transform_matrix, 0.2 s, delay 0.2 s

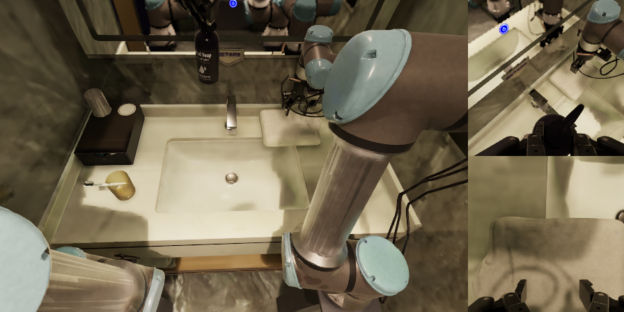R 579 -290 111, 1 0 -100, -4 100 0, 66. L 464 32 498, 31 -30 -90, -71 -71 0, 28. Camera -111 -1 763, 60 -5 -80, -4 -100 3
right matrix: -0.999 -0.039 0.009 0.579 -0.039 0.999 -0.004 -0.290 -0.008 -0.004 -1.000 0.111; gripper: 0.066
left matrix: 0.635 -0.709 0.308 0.464 -0.640 -0.705 -0.304 0.032 0.433 -0.004 -0.901 0.498; gripper: 0.028

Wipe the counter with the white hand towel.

right matrix: -0.999 -0.040 0.005 0.578 -0.040 0.999 -0.004 -0.291 -0.004 -0.004 -1.000 0.089
left matrix: 0.635 -0.709 0.307 0.465 -0.641 -0.705 -0.303 0.032 0.432 -0.004 -0.902 0.498; gripper: 0.000
